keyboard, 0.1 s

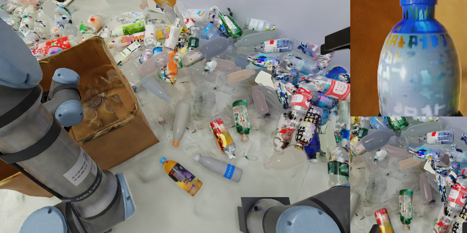R 362 341 298, 0 90 43, 100 0 2, 88. L -506 775 222, -51 72 -47, 65 68 34, 66. Camera 937, 0 92 38, 100 0 0

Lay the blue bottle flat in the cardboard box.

L> a8 f14 s5 x40
